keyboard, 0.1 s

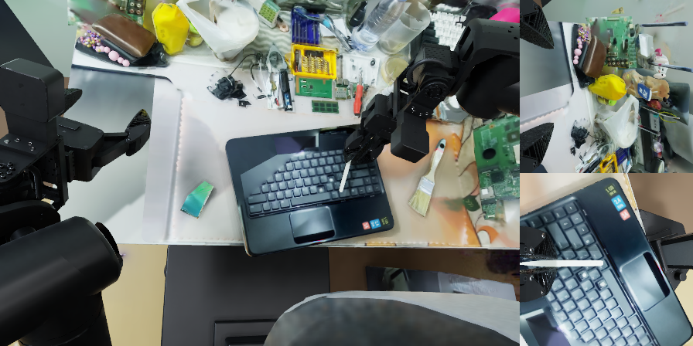R 331 649 193, -10 95 -31, -95 1 32, 8. L -127 529 234, 22 59 77, 97 -2 -26, 92. Camera 707, 19 95 23, 98 -20 0

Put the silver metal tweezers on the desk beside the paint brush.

R> r3 w1 x8
